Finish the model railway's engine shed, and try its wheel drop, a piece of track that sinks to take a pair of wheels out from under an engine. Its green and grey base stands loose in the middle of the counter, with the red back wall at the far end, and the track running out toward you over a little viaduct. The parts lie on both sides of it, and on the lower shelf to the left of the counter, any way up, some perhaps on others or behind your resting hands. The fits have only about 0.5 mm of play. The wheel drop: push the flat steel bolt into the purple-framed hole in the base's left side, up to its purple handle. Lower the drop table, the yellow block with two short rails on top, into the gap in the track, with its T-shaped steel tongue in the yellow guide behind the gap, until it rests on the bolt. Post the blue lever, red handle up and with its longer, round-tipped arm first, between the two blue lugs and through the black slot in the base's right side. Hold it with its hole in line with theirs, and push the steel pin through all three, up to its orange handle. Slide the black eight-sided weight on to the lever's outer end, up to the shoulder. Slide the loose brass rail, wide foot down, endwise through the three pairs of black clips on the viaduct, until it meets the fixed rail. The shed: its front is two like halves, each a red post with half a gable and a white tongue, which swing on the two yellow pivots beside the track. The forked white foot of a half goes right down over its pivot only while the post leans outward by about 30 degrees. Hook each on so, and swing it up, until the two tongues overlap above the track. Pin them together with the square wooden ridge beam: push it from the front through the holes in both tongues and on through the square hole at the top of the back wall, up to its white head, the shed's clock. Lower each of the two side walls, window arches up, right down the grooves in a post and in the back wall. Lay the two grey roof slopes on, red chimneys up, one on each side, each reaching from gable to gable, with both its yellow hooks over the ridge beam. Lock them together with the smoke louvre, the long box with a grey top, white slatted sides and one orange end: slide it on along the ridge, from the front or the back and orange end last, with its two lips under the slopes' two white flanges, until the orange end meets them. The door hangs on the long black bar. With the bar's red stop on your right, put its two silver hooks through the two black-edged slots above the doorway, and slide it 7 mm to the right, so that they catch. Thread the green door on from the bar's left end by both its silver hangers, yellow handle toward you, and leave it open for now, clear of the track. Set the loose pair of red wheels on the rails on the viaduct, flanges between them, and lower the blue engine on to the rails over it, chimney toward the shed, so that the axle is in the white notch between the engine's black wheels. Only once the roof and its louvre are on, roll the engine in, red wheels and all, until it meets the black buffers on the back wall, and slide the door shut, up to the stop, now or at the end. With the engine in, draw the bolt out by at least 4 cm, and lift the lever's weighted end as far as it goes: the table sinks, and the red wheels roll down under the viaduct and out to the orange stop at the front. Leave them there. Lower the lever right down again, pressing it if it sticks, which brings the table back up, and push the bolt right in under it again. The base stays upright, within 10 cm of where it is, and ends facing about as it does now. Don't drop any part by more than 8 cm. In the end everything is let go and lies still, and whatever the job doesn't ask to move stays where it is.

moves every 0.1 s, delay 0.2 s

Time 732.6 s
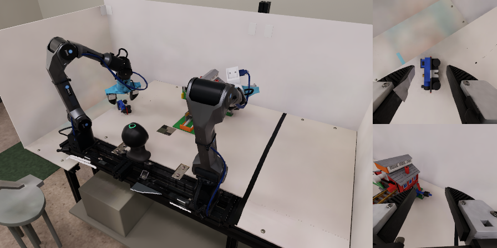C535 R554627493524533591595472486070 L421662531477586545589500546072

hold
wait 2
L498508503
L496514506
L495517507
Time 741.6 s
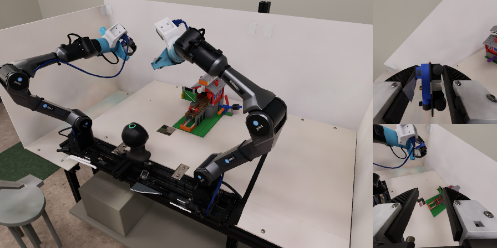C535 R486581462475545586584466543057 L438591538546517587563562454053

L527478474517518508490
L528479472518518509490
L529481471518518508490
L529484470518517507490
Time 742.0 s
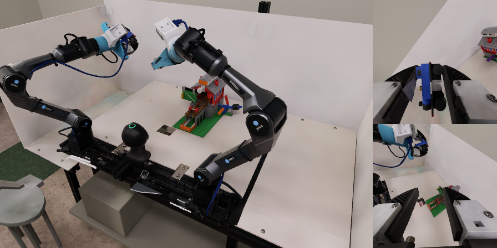C535 R486581462475545586584466543057 L443584532557509582551575457053

L528485469518517507490
L528488467519517507490
L528490467520516507490
L528492466520516507490
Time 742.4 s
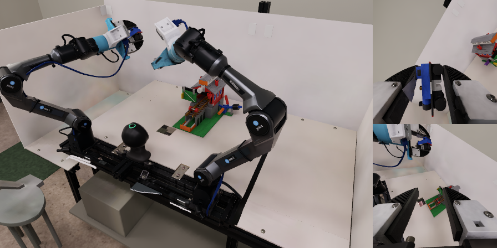C535 R486581462475545586584466543057 L452578523570498571538586465053

L529494464520516507490
L529496463520516506490
L528498463520516505490
L528501462519515504490
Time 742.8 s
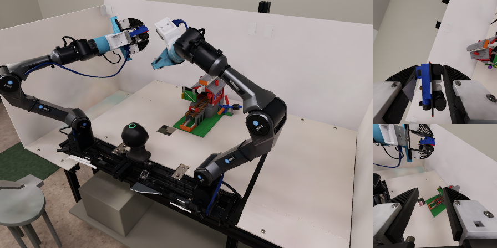C535 R486581462475545586584466543057 L460574513582490557525595480053

L528503463519515504490
L528506462519515504490
L528509462519515504490
L529515461519515504490
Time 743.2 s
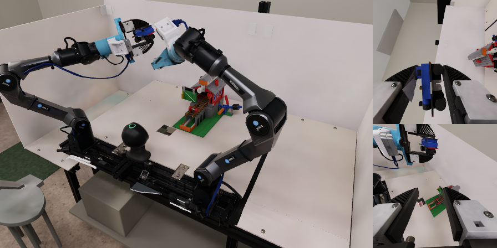C535 R486581462475545586584466543057 L467571501590482539519598500053

L528517461519515504490
L520514473513510503490
L518515474511509502490
L518518474511509503490
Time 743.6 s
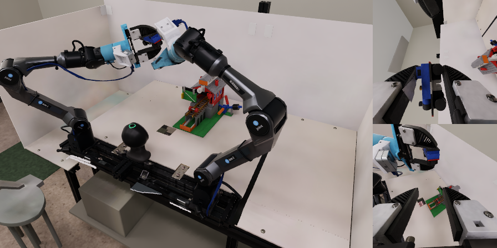C535 R486581462475545586584466543057 L475574489596480521516597519053

L517518474511510502490
L514517477509509502490
L512517479508508502490
L510515481507507502490
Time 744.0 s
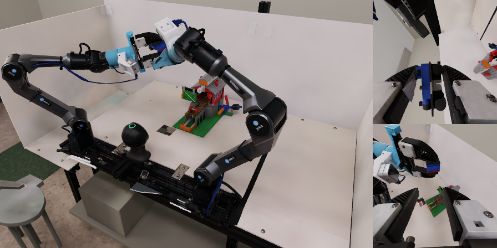C535 R486581462475545586584466543057 L480578482598481510515594530053

L508514484505506501490
L507513487504505501490
L507512488503504501490
L506512489502504501490
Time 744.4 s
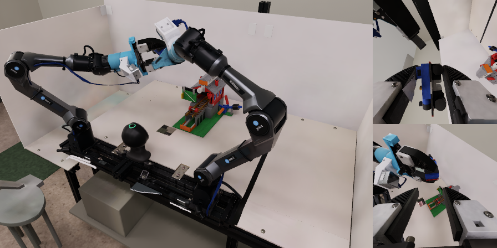C535 R486581462475545586584466543057 L483581477598482503516592537053

L506511490502504501490
L506511491502504501490
L505509492501503501490
L503508494
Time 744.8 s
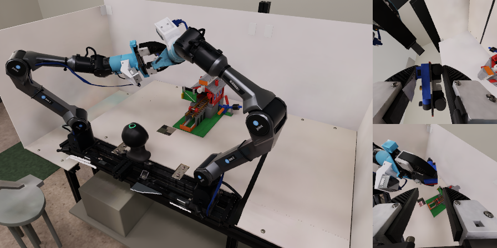C535 R486581462475545586584466543057 L484583475598483499516590540053

L503507495
L502507497
L502507497
L502507497
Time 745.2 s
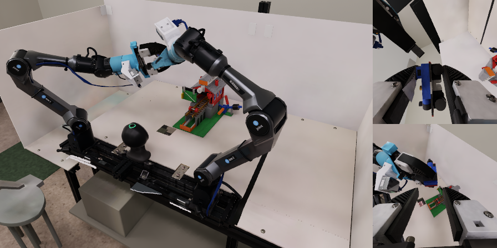C535 R486581462475545586584466543057 L485583474598483498516589542053

L502506497
L501503498
hold
hold
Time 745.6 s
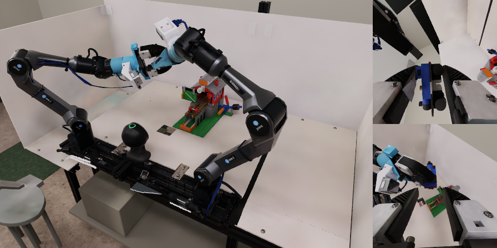C535 R486581462475545586584466543057 L485585473599484497516590541053

hold
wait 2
R498505507499500499500
R496509512497501498500
R494510515496501497500
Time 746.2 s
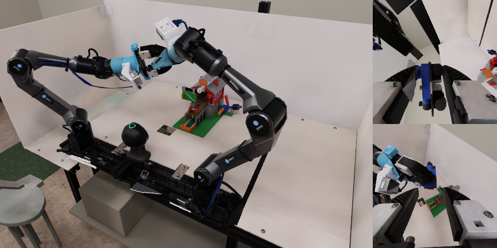C535 R486581463475545586584466542057 L485585473599484497516590541053

R492509513497500497500
R494505510
R495504508
R497502507
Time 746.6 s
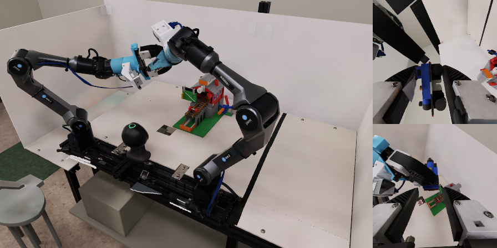C535 R484585467479551584583465543057 L485585473599484497516590541053

R496503508
R496505508
R496507508
R497507506
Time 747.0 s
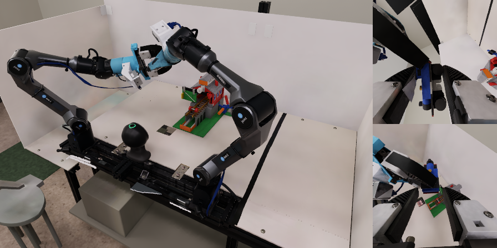C535 R484586469479550584583465542057 L485585473599484497516590541053

R497505504
R498504502
R499503501
R499503501
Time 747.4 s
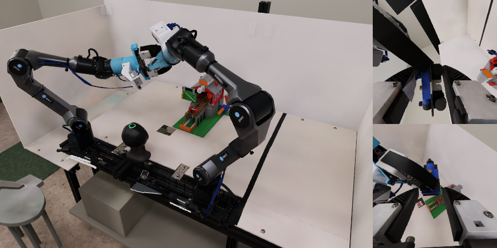C535 R483587471479550584583465542057 L485585473599484497516590541053

R499503501
R499502501
hold
hold
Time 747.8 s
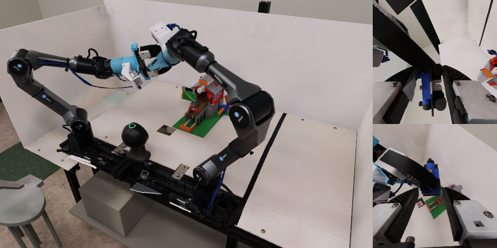C535 R483587471478550584583464543057 L485585473599484497516590541053

hold
R500500500499501500460
R500500500499501500460
R500499499500500500460
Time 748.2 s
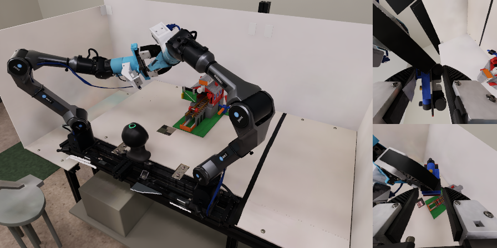C535 R483588471478550584583464543050 L485585473599484497516590541053

R499500499500500500462
R499500499499500500462
R499500499499500500462
hold
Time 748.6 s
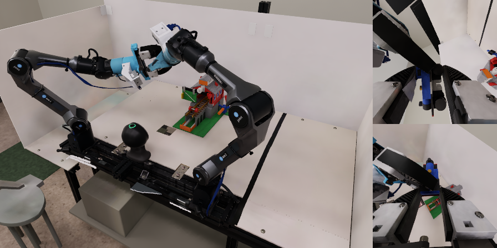C535 R483588472479550584583464543040 L485585473599484497516590540053

hold
hold
hold
L501500501500500500514
L501500501500500500513
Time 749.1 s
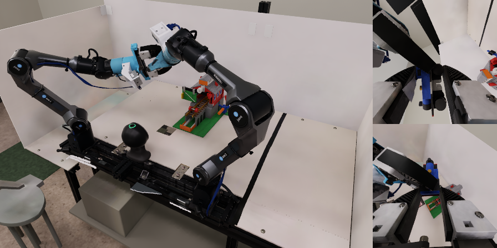C535 R483587472479551584583464543040 L485585473599484496517590540053

L500500500500500500511
R501498501
R502497501
R502497501
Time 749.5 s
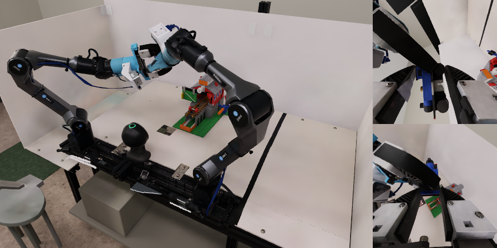C535 R483588471479552583583465544040 L485585473599484496516590540064

R501497501
R500497500 L486503501
R501497500 L471506502
R500498500 L470506500
R500498500 L469510502493501498505
R500498500 L468513506486500496505
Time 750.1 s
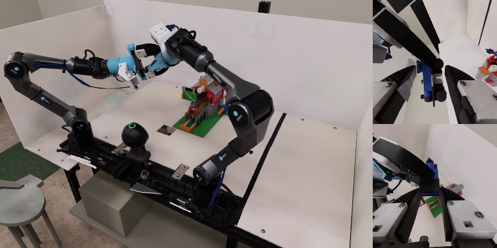C535 R483588471479552583583465544040 L480586475599483498516590540065

R501498500 L469511514481499494500
R501498500 L473506518479498492500
L478500526479497491500
L481496532479495492500
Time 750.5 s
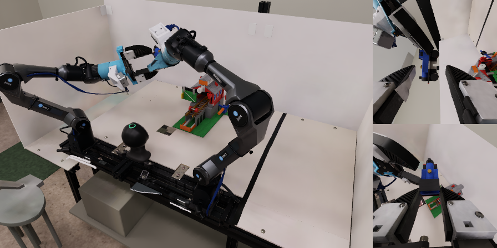C535 R482588471479552583583465544040 L471589479598478503520594526069

L487496522485497494500
L495500525487497498500
L500504531486497500500
L501504533486496501500
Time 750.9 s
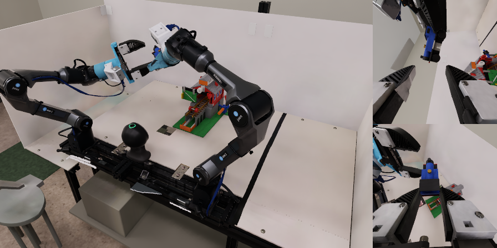C535 R482588471478552583583465544040 L465587488595471513528596509069

L506509535485497503500
L509514536484498504500
L510516531485499505500
L511522529485499506500
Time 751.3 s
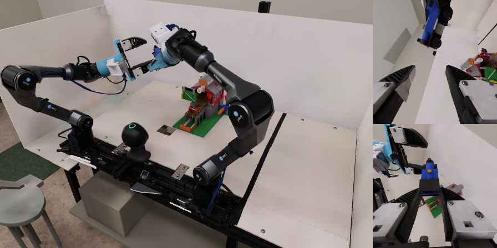C535 R483588471478552583583465544040 L466588499594475521527596494069

L513527528484500507500
L511526524486499507500
L512531523485499508500
L513536522484500510500
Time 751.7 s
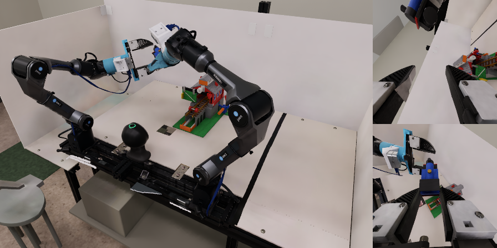C535 R483588471478552583583465543040 L469593507595483524522595480069

L512532518486500508500
L512536515485500509500
L512539513485501509500
L511536510486501509500
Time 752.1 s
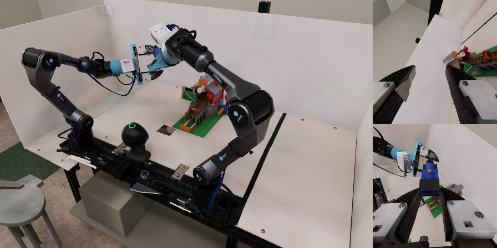C535 R483588471478552583583465543040 L474605515597497526513592462069

L511539506486501509500
L512542504486502510500
L511539503487501509500
L510541500487502510500
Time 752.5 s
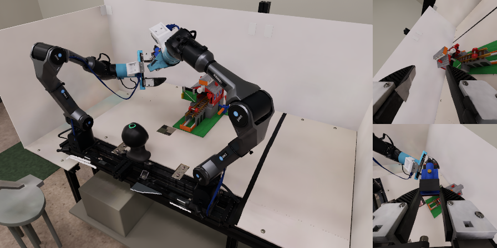C535 R483588471478552583583465543040 L477617518597509524505585448069

L509543497486502510500
L508540497487502510500
L507542494487502510500
L507544492487502511500
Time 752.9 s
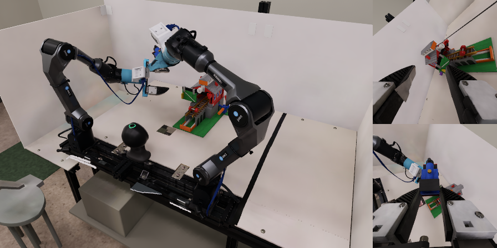C535 R483588471478552583583465543040 L481630518596522519496576435069

L506541491488502510500
L503528494492501508500
L501514497496500504500
R502512508497507503490 L500505499
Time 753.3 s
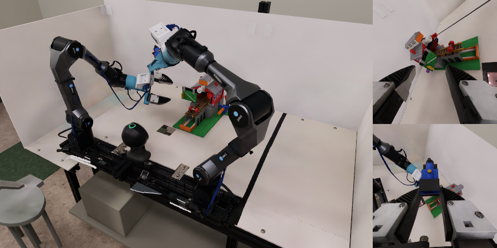C535 R483588471478552583583465543040 L483642516593533513487565425069

R504525515493514506490 L500503499
R506536520490519508490 L500503499
R507545522488521508490 L500503499
R509547520488521508490 L500503500
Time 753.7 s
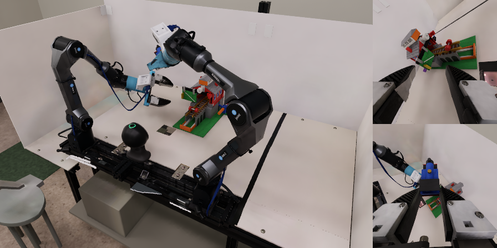C535 R483589473481552584586468539040 L483644515593535512486563424069

R511546519489522508490 L500502500
R513545517490523507490
R514545516491523507490
R517546514492524506490
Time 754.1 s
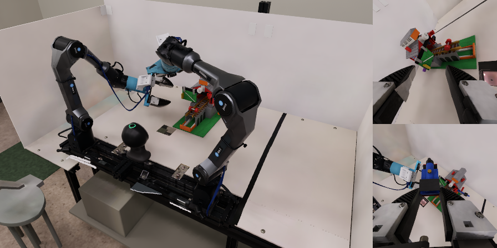C535 R486603481497561579597482518040 L483644515593536512486563424069

R519546512493525506490
R521546511494525506490
R522545509495526505490
R524545507496526505490
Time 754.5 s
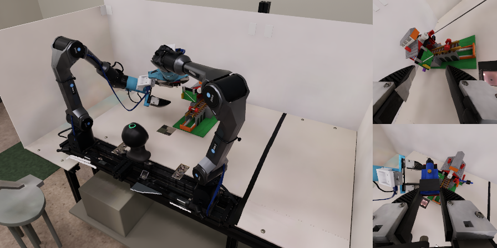C535 R490616486510566574599491494040 L483645515592536512486563424069

R524544506497526504490
R519532502497519502490
R518529501498516501490
R519527500498515500490
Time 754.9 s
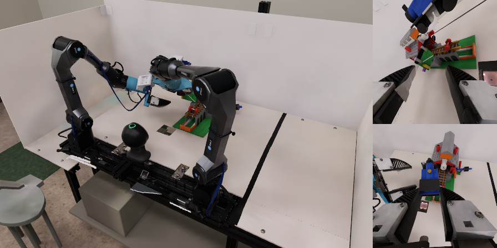C535 R495628490524569568595499468040 L483645515592536512486563424069

R519528500499515500490
R516524499498512499490
R513521499498508498490
R511519500498505498490
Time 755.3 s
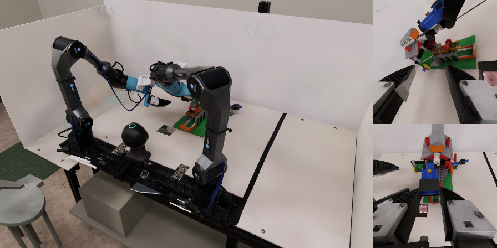C535 R499634491531570565590502456040 L483645515592536512486563424069

R509518500498503498490
R508517499498503498490
R508516499498503497490
R508515499498503497490
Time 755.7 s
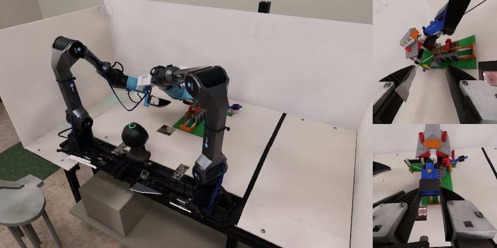C535 R501639492534570563587503450040 L483645515592536512486563424069

R509515499498502497490
R508513498498502497490
R507511497498502497490
R507508496498502497490
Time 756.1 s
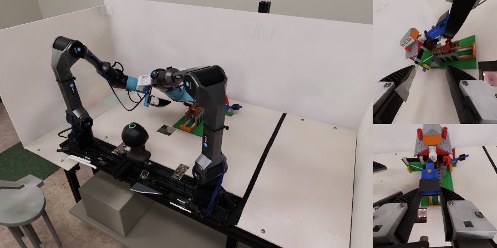C535 R501642493534570563586503450040 L483645515592536512486563424069

R507507495498502497490
R507507495497502497490
R507507495497502498490
R506506495498502498490
